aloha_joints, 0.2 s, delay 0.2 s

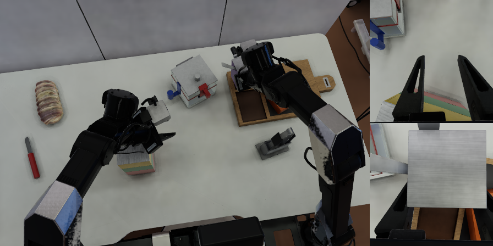R joints 21 121 -104 34 -9 6, 475 -179 116, 61 4 -79, 18 -98 8, 60. L joints -27 103 -85 32 -31 35, 323 73 170, 23 -71 -67, -95 -30 -1, 41. Camera 71 65 922, 32 -5 -95, -15 -99 0
[-0.478, 1.806, -1.484, 0.550, -0.535, 0.607, 0.42, 0.370, 2.117, -1.811, 0.597, -0.164, 0.106, 0.62]

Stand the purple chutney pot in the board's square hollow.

[-0.464, 1.812, -1.497, 0.561, -0.539, 0.605, 0.43, 0.374, 2.185, -1.884, 0.625, -0.252, 0.176, 0.48]
